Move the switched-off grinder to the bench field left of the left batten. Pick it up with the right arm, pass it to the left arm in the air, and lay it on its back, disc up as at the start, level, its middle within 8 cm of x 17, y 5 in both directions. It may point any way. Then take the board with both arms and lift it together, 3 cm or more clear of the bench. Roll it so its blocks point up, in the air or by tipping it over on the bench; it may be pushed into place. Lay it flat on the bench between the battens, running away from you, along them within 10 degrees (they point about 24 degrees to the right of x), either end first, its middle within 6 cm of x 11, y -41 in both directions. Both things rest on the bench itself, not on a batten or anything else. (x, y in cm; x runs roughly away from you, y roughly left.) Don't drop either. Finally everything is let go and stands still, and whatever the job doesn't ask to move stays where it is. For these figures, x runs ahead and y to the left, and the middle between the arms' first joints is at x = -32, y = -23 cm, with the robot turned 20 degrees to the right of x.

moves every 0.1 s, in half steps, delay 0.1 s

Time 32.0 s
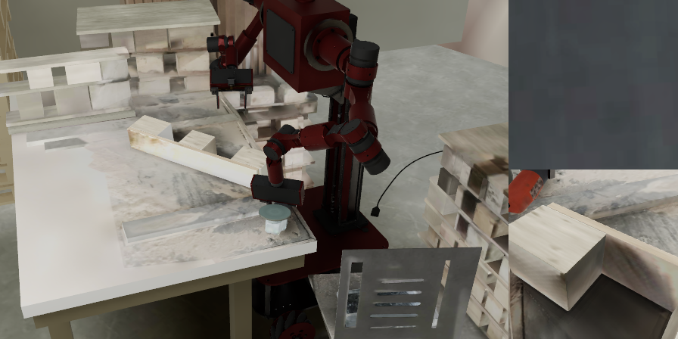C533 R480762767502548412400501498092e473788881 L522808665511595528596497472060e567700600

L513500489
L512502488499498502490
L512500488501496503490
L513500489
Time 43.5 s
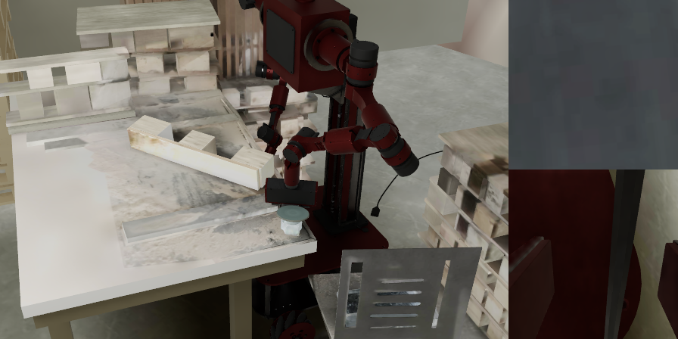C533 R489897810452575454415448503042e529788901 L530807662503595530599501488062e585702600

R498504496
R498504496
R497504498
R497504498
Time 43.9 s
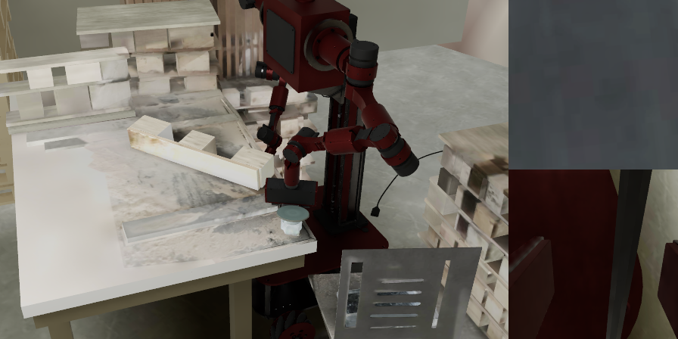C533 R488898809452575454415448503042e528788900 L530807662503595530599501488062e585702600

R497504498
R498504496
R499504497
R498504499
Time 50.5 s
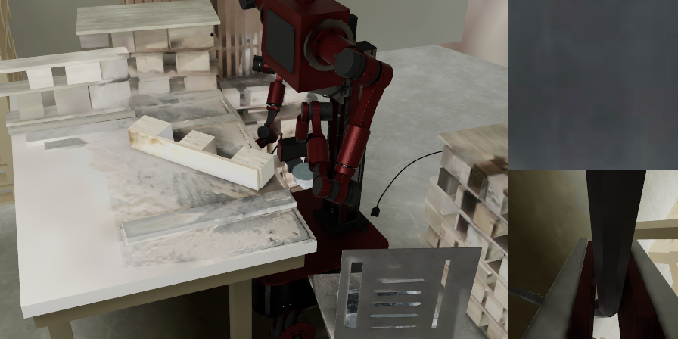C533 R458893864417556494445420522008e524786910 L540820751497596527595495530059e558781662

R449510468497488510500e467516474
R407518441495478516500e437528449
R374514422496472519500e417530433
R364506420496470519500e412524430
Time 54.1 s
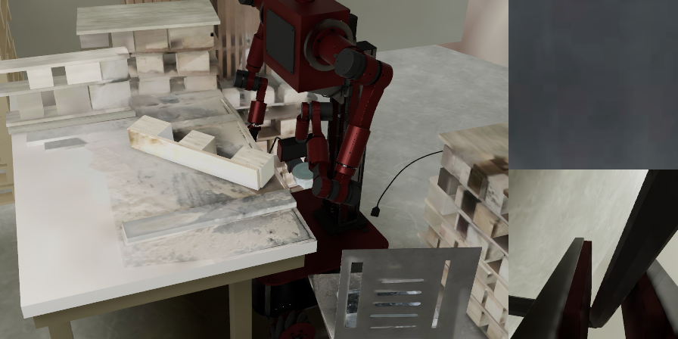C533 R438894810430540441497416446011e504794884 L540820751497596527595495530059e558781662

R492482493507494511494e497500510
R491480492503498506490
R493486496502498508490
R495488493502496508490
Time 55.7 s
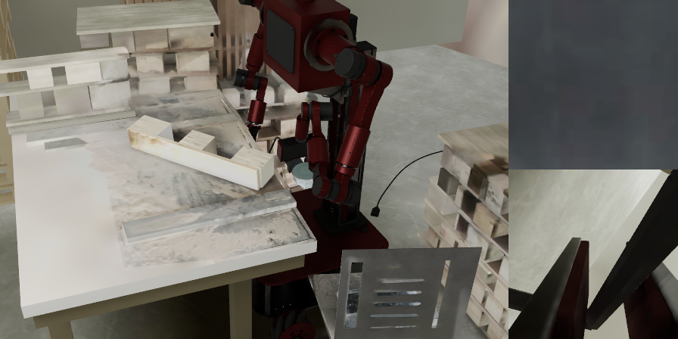C533 R438893810431540440504419441013e504794886 L540820751497596527595495530059e558781662

R492488493502498508490
R493488491502498508490
R495488493500496507490
R495488493501496505490
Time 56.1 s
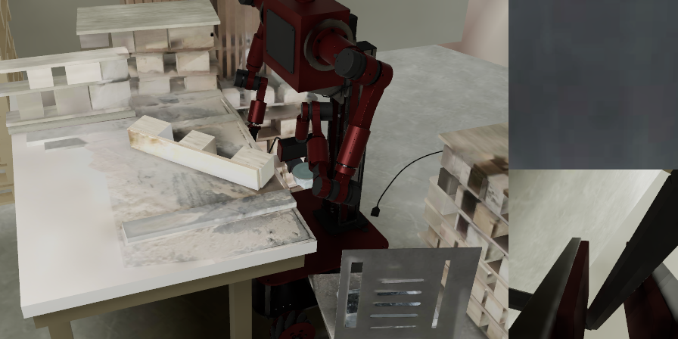C533 R438893810431540440504419442013e504794885 L540820751497596527595495530059e558781662

R492488493503498506490
R494488494502498508490
R494490494502498508490
R495488493500498507490
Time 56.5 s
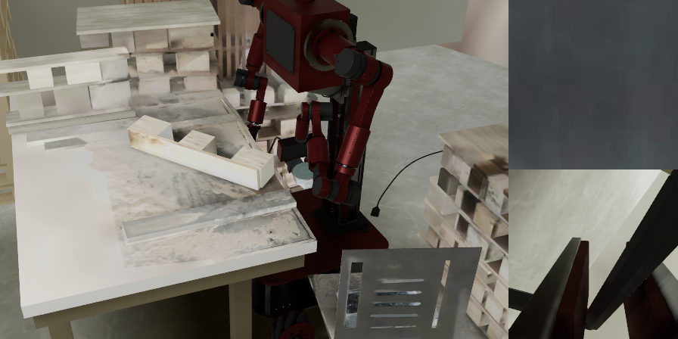C533 R438893810431540440504419441013e504794886 L540820751497596527595495530059e558781662

R493488491500498507490
R495488493501498505490
R495488493501496505490
R494488494502496508490
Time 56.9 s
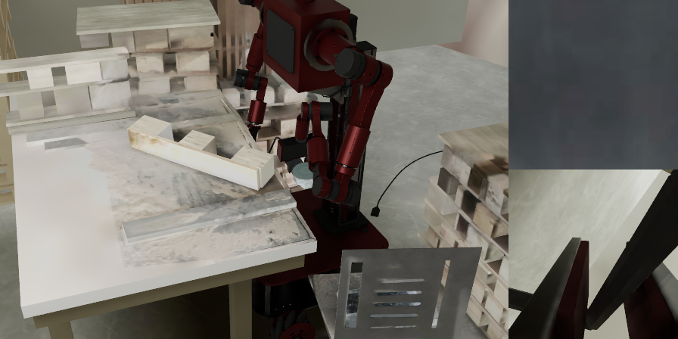C533 R438893810431540440504419442013e504794886 L540820751497596527595495530059e558781662

R493488491502498508490
R495488493500498507490
R495488493500498507490
R495488493503498506490
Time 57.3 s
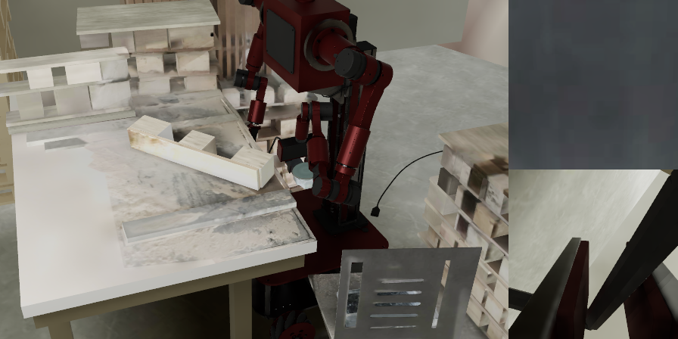C533 R438893810431540440504419442013e504794886 L540820751497596527595495530059e558781662

R493488491503498506490
R494488494500498507490
R494488494500496507490
R493488491500496507490
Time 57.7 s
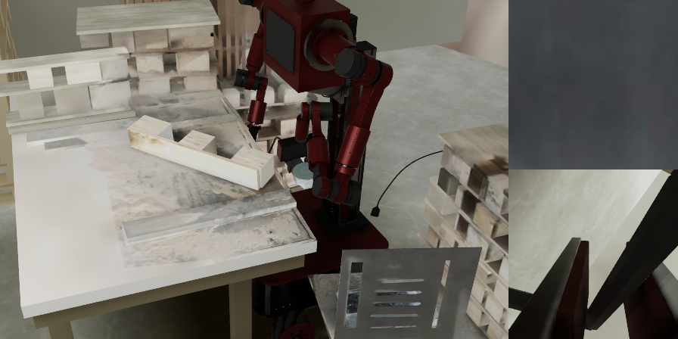C533 R438893810431540440504419442014e504794886 L540820751497596527595495530059e558781662

R493490491503498506490
R495488493503498506490
R495488493500498507490
R494488494500498507490
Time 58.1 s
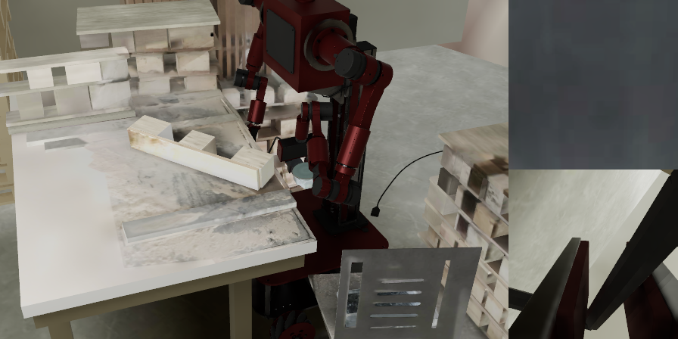C533 R438893810431540440504419441014e504794886 L540820751497596527595495530059e558781662

R495488493500498507490
R495488493502498508490
R493488491503498506490
R492490493503496506490
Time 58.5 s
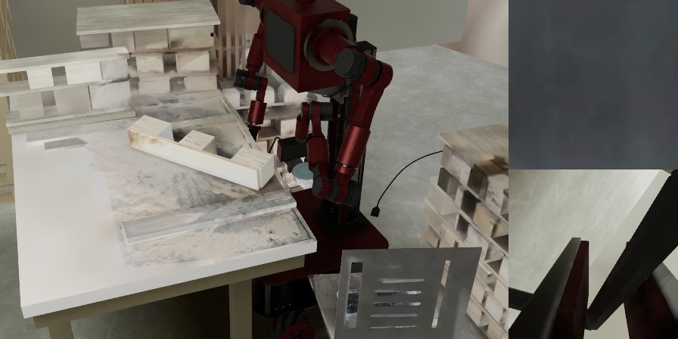C533 R438893810430540440504419441014e504794885 L540820751497596527595495530059e558781662

R494490494500496507490
R495488493500498507490
R496488491501498505490
R495488493503498506490
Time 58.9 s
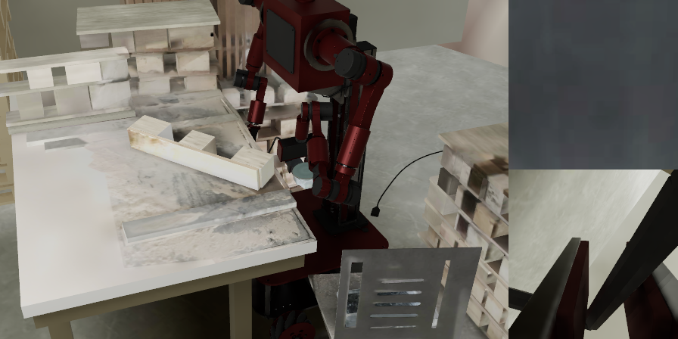C533 R438893810431540440504419442014e504794885 L540820751497596527595495530059e558781662

R494488494502498508490
R495488493500498507490
R495488493500498507490
R494488494501496505490
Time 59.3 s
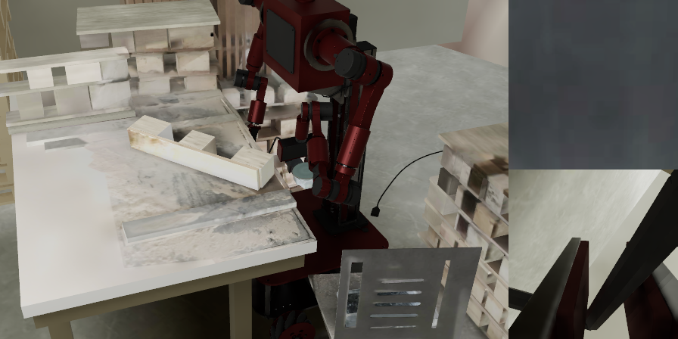C533 R438893810430540440504419441014e504794886 L540820751497596527595495530059e558781662

R492488493501496505490
R492488493502498508490
R495488493502498508490
R495488493500498507490
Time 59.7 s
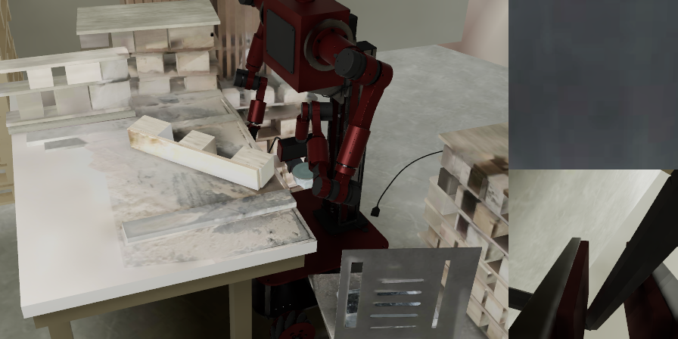C533 R438893810431540440504419441014e504794886 L540820751497596527595495530059e558781662

R495490493500498507490
R495488493503498506490
R495488493503498506490
R494488494500498507490
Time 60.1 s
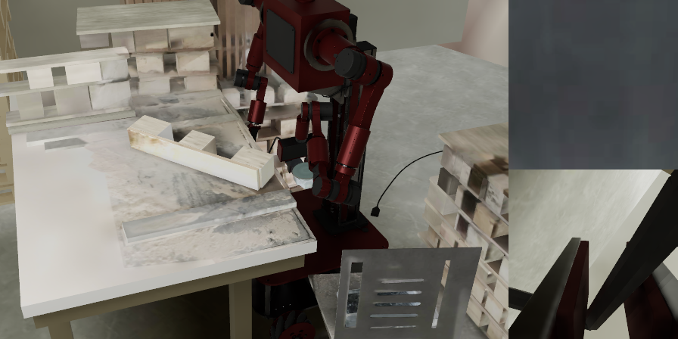C533 R438893810431540440504419441014e504794886 L540820751497596527595495530059e558781662

R495488493500496507490
R493488491500496507490
R492490493501498505490
R495488493503498506490
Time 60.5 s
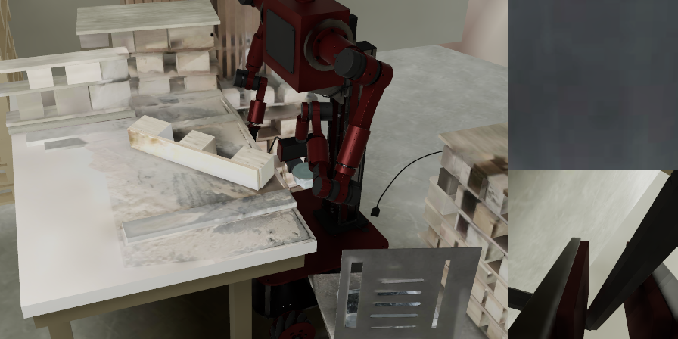C533 R438893810431540440504419442014e504794886 L540820751497596527595495530059e558781662

R495488493502498508490
R495488493500498507490
R495488493501498505490
R494488494501498505490
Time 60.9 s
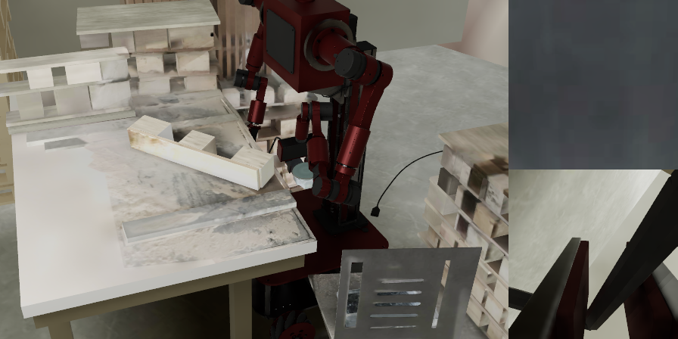C533 R438893810431540440504419441014e504794885 L540820751497596527595495530059e558781662

R494490494502498508490
R495490493502496508490
R496488491500496507490
R494488494501498505490
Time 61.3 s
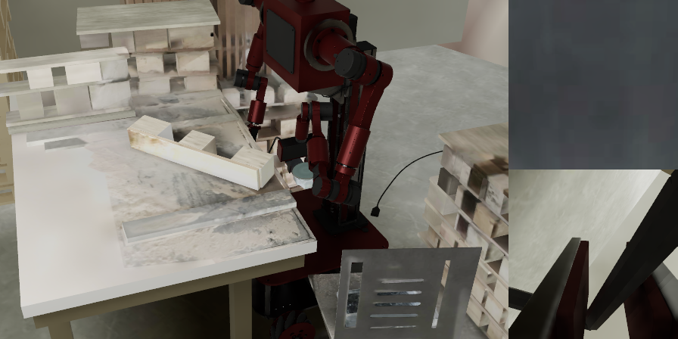C533 R438893810431540440505419441014e504794885 L540820751497596527595495530059e558781662

R493488491501498505490
R494490494500498507490
R495488493500498507490
R495488493503498506490
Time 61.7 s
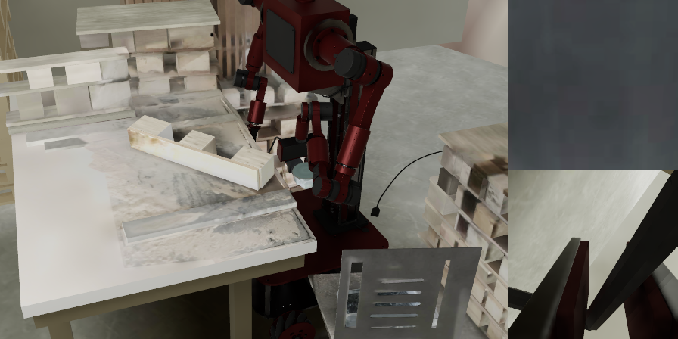C533 R438893810431540440504419442014e504794886 L540820751497596527595495530059e558781662

R494490494503498506490
R494488494500498507490
R495488493500498507490
R495488493501496505490
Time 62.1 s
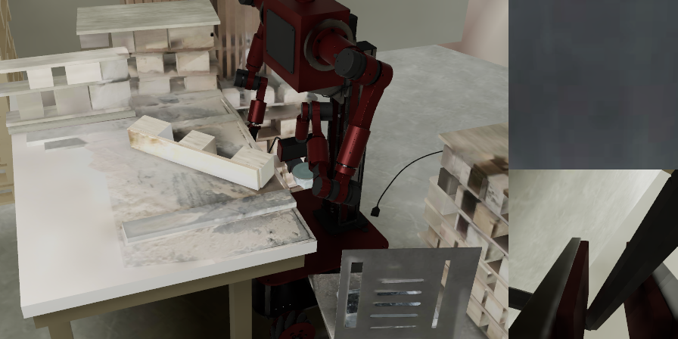C533 R438893810430540440504419441014e504794886 L540820751497596527595495530059e558781662

R493488491501496505490
R494490494502498508490
R495490493502498508490
R495488493500498507490
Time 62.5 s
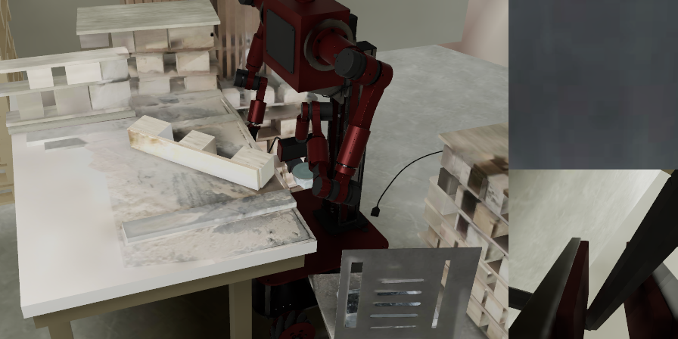C533 R438893810431540440504419441014e504794886 L540820751497596527595495530059e558781662

R495488493501498505490
R495488493501498505490
R494488494500498507490
R494490494502498508490
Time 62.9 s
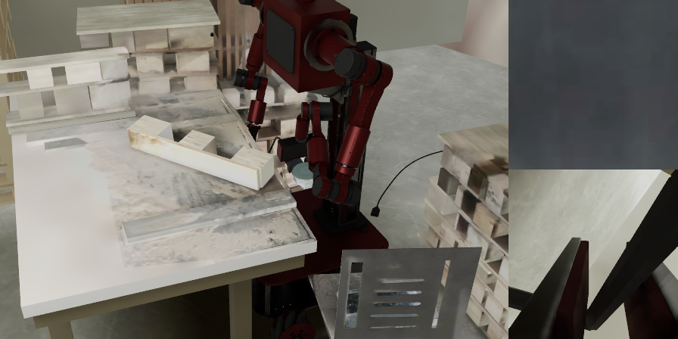C533 R438893810431540440504419441014e504794886 L540820751497596527595495530059e558781662

R495490493503498506490
R493488491501496505490
R495488493500496507490
R494488494500498507490
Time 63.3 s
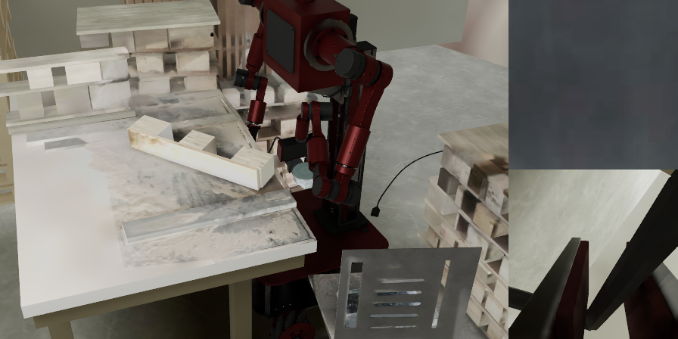C533 R438893810431540440504419441014e504794886 L540820751497596527595495530059e558781662

R495488493501498505490
R495488493501498505490
R494490494502498508490
R492490493502498508490
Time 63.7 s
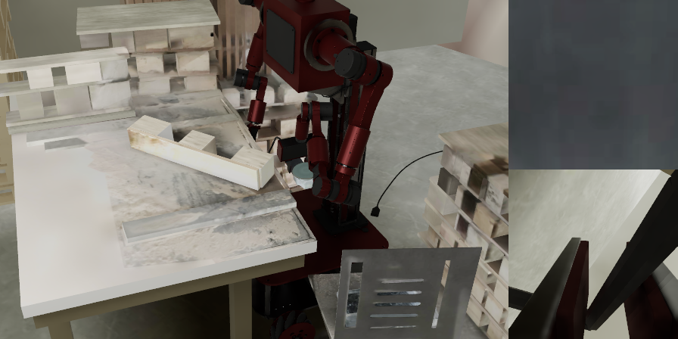C533 R438893810431540440504419441014e504794886 L540820751497596527595495530059e558781662

R495488493501498505490
R495488493501498505490
R494490494500498507490
R494490494500500504490e498500496
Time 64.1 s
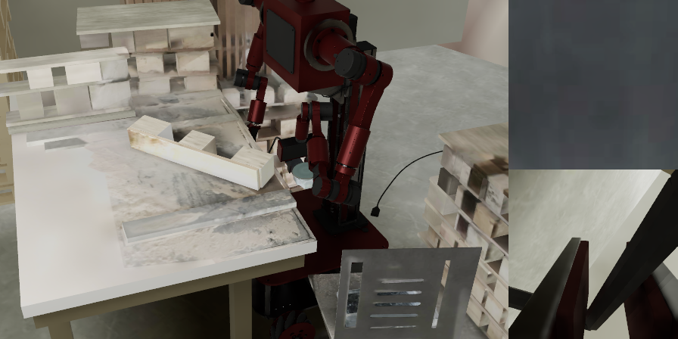C533 R438893810431540440504419441014e504794886 L540820751497596527595495530059e558781662

R495494497493506496490e501500498
R494500506485512486490e505500496
R496508511478520478490e506500494
R498516515472528469490e507500492
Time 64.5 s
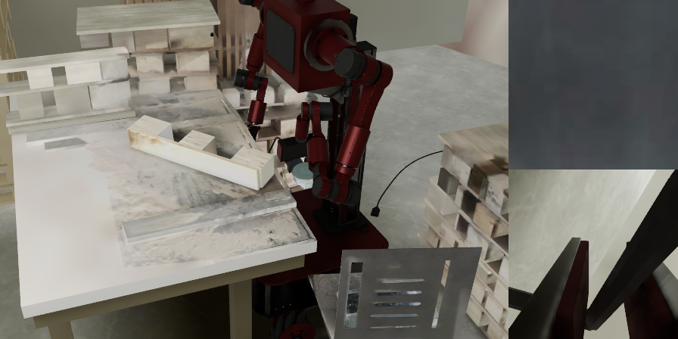C533 R437893810429540442493414449012e505794885 L540820751497596527595495530059e558781662

R502522520466534464495e511500493
R505524524462540459500e513500494
R510528527458542457500e515500495
R513530526458544457500e515500495
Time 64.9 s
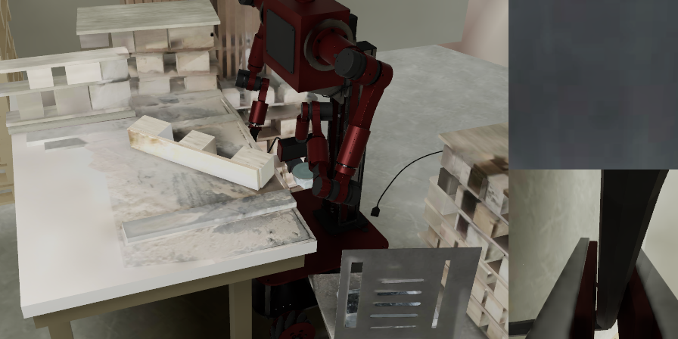C533 R437897814426545450458411481007e507794883 L540820751497596527595495530059e558781662

R515530525458544457500e515500495
R516528524458544461500e513500494
R517528522462540466500e510500492
R517524519466536471500e510500494
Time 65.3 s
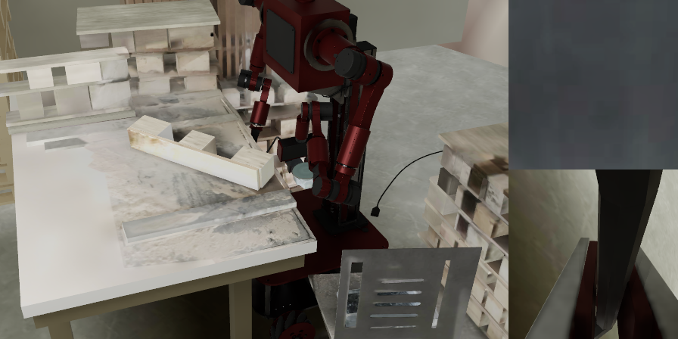C533 R439902819425553459435428526007e509794882 L540820751497596527595495530059e558781662

R514520515473530475500e509500496
R510514511481524482500e508500498
R508508507487514490500e504500498
R505504503495504497500e500500500
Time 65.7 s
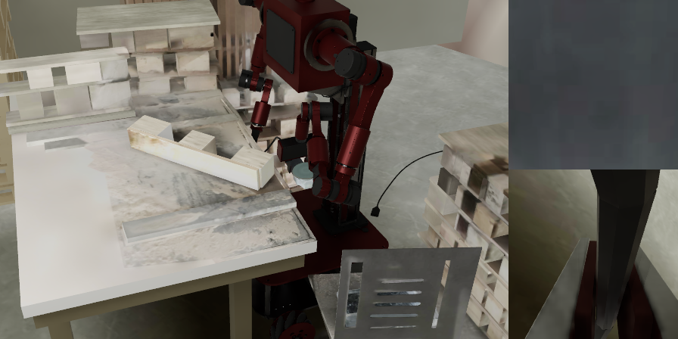C533 R440905821426557464433446552007e510794881 L540820751497596527595495530059e558781662

hold
hold
hold
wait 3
R530490418493488496500e505500475
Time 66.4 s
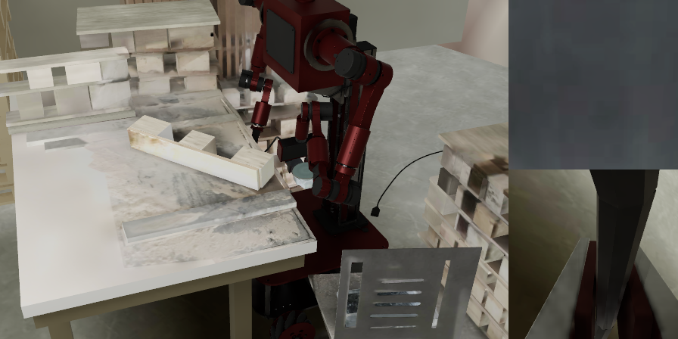C533 R441906821427558464433448553007e511794879 L540820751497596527595495530059e558781662

R592462271482462492500e513498426
R611448243479456492500e516496414
R559468368488478497500e507496453
R512492472
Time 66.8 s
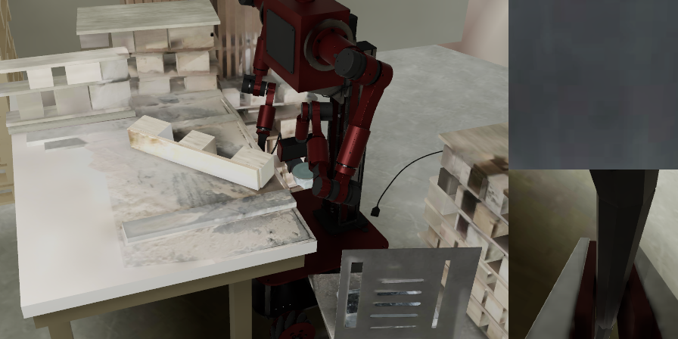C533 R459900785440557444420457542007e513793870 L540820751497596527595495530059e558781662

hold
hold
hold
hold
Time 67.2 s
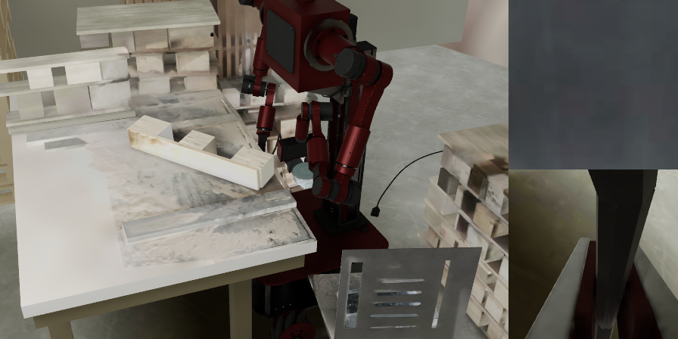C533 R459900785440557443420457542007e513793868 L540820751497596527595495530059e558781662

R507484476500500504500e508498486
R523456437500500512500e525492461
R528452428501502514500e531490455
R516468454498500508500e516494472
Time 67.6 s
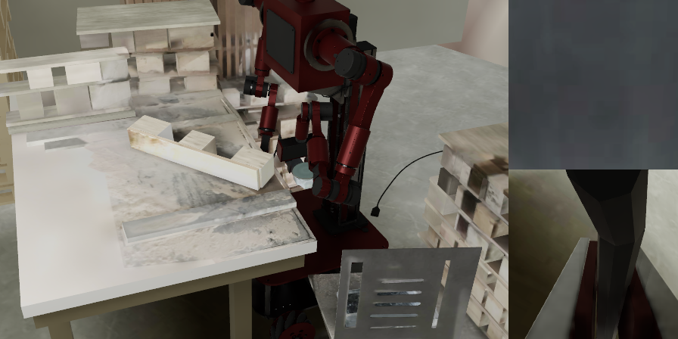C533 R461898780438555444421454542007e516793866 L540820751497596527595495530059e558781662

R505454440499498513500e514494471
R508478467
R500458444496498507500e508496479
R504480470
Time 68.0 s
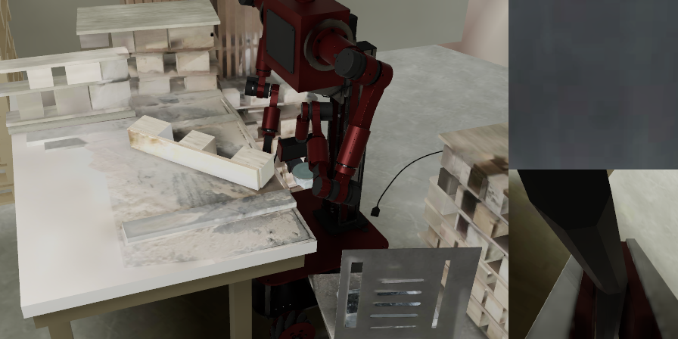C533 R463895777436553444423451542007e517792863 L540820751497596527595495530059e558781662

R491476472
R497488485
R500498496
hold
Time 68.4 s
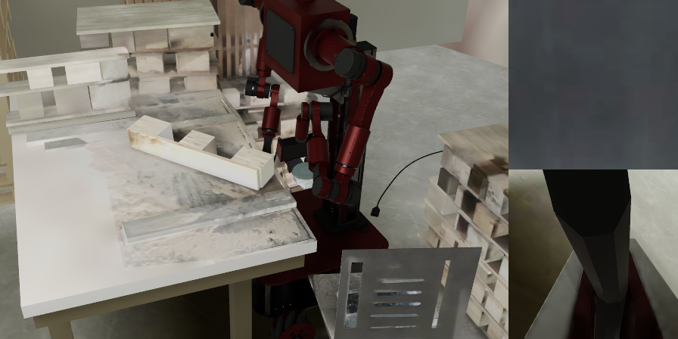C533 R463894775436553444423451542007e518792863 L540820751497596527595495530059e558781662

hold
hold
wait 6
R499496497499500502493
R499496497499500502493
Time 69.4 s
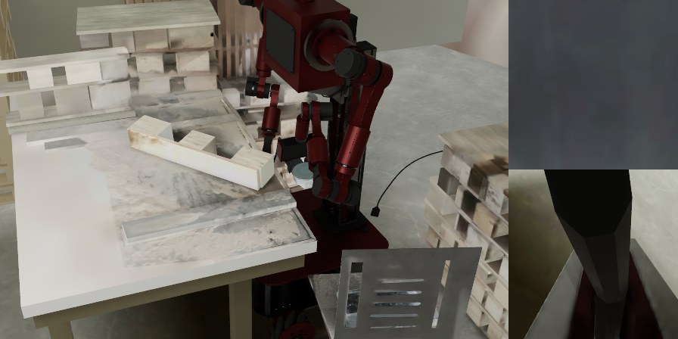C533 R463894775436553444423451542007e517792862 L540820751497596527595495530059e558781662

R499498497500500500493
hold
R502498497
R502498497
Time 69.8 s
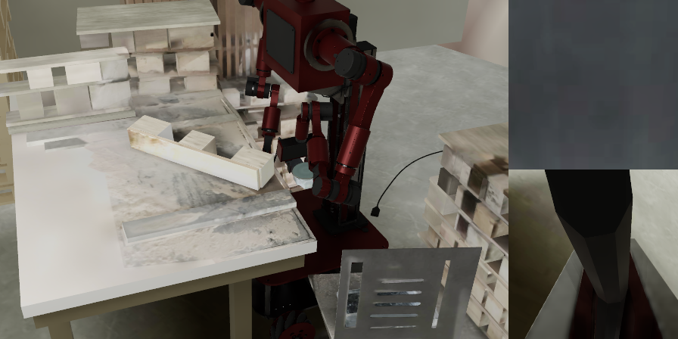C533 R462894775436553444423451542007e518792862 L540820751497596527595495530059e558781662

R499498497
R499498497
R500496496
R499496497
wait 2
R500498496
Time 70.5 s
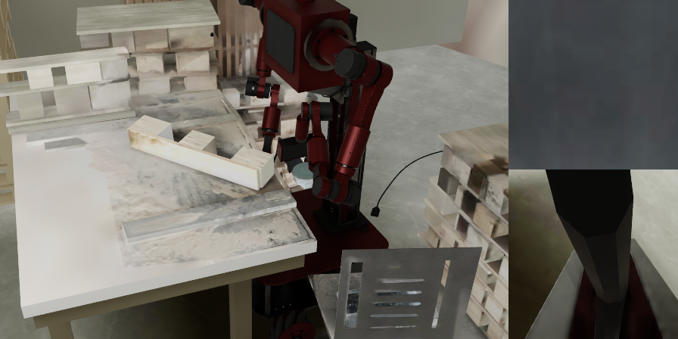C533 R462894775436553444423451542007e518792863 L540820751497596527595495530059e558781662

R500498496
hold
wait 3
R502488489495500501493e501500498
R505470473484504500493e502498492
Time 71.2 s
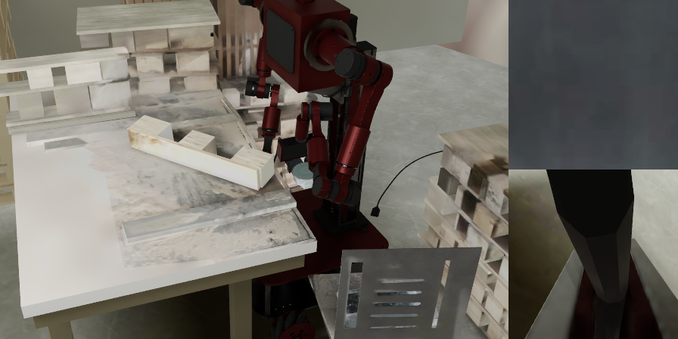C533 R463894775436553444424452543007e518792862 L540820751497596527595495530059e558781662

R505464468483506502493e503498490
R503476476492502502493e502498492
R502488485
R502490489
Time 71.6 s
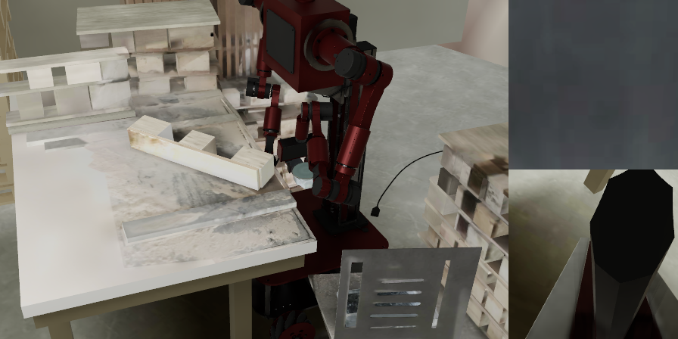C533 R463891774434549444425455549007e518792861 L540820751497596527595495530059e558781662

R500490488
R499492490
R499492490
R500490488
R502492489
R501492491
R501490491
R500492488
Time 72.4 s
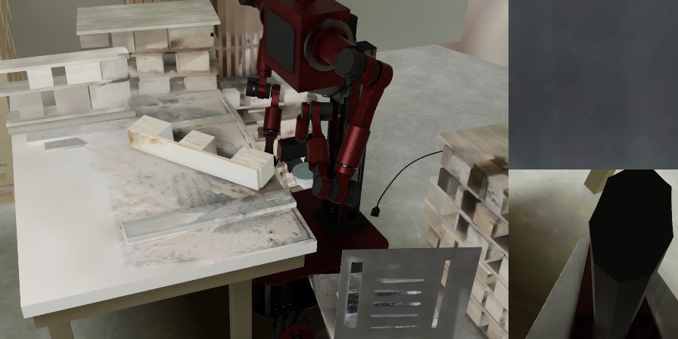C533 R463891773434549443425455549007e518792862 L540820751497596527595495530059e558781662

R500492488
R501492491
R501492491
R500490488
R501492491 L507488476500510500490e494490478
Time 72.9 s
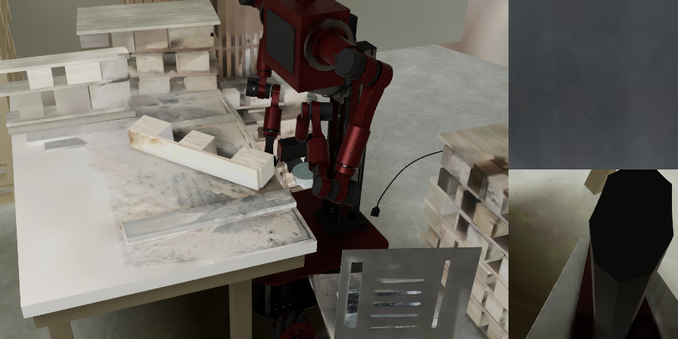C533 R463891773434549443425455549007e518792861 L540820751497596527595495530059e557780660

R501492491 L522458423495532501490e474464438
R499492490 L533436385489548503490e460444414
R501492491 L527446402489540503490e468450432
R501492491 L511476453495518501490e485476470
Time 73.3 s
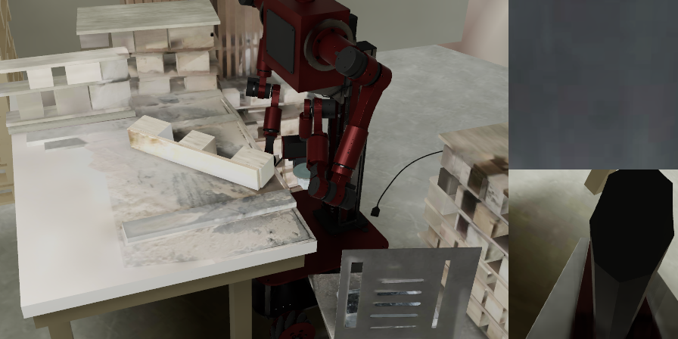C533 R463891773434549443425455549007e518792862 L545810735502597523600496507059e553774650

R499492490 L502496492
R499492490
R501492491
R501492491
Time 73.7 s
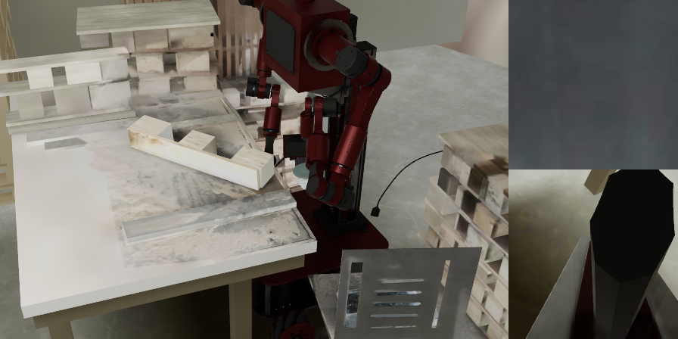C533 R463891773434549443425455549007e518792862 L546809732503598522600496502059e551770646

R501492491
R501492491
R501492491
R501492491
R499492490
R499492490
R501492491
R501492491
R499492490
R501494491 L497500489497504501490e492490490
R501492491 L488504461495516501490e480462458
R501492491 L476504426492528502490e471424418
R501492491 L465496398490532501490e471392395
R501492491 L459484388491532499490e480370388
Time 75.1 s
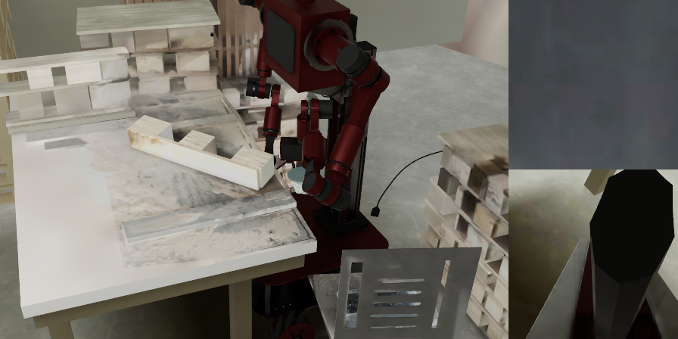C533 R463891773434549443425455549007e518792862 L544809725505598519599497489059e548764638

R501492491 L459474392495526501490e495362397
R501492491 L461466408498520503490e511372414
R501494491 L467464430501512503490e518398438
R499492490 L478476459501506503490e514436464
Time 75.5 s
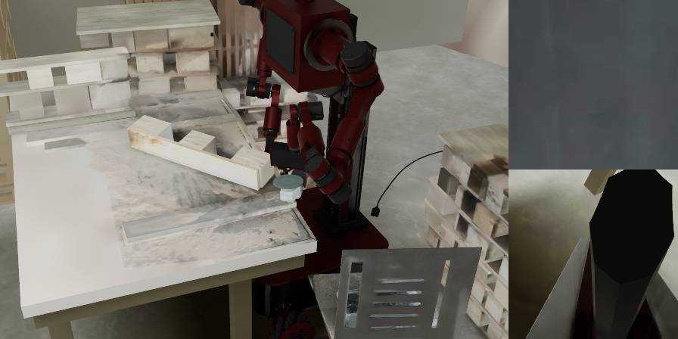C533 R463891773434549443425455548007e518792862 L535803702508599514595497468059e547736616

R499492490 L491490483e504476489
R501492491 L499498497
R501492491
R501492491
